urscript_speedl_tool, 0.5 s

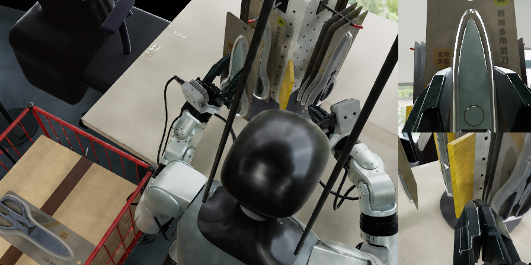R 237 700 479, -42 18 89, 91 2 42, 0. L 71 621 534, 57 -65 51, 67 0 -74, 37. Camera 870, 0 86 52, 100 0 0

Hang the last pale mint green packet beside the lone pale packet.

speedl(in_tool([0.000, 0.000, 0.000, 0.00, 0.00, 0.00]), a=5) # right
rq_move(255) # right
speedl(in_tool([-0.003, -0.007, 0.012, 0.00, 0.00, 0.00]), a=5) # left
rq_move(253) # left
